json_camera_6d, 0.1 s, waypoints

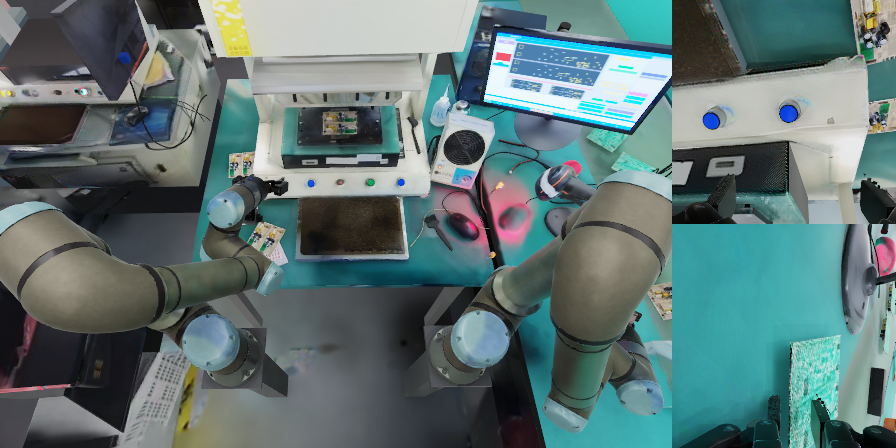R 751 239 1011, 44 -37 82, 25 -82 -51, 24. L -202 -135 1120, 15 -35 93, -98 -14 11, 88. Camera 1090, -2 -49 -87
{"right": {"position": [0.751, 0.239, 1.011], "rotation": [-0.861, -0.431, 0.271, 0.254, -0.824, -0.506], "gripper": 0.024}, "left": {"position": [-0.202, -0.135, 1.120], "rotation": [-0.089, 0.928, 0.363, -0.985, -0.136, 0.107], "gripper": 0.088}}

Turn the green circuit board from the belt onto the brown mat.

{"right": {"position": [0.759, 0.226, 1.020], "rotation": [-0.861, -0.435, 0.264, 0.259, -0.820, -0.510], "gripper": 0.024}, "left": {"position": [-0.203, -0.134, 1.120], "rotation": [-0.092, 0.929, 0.358, -0.985, -0.138, 0.103], "gripper": 0.088}}
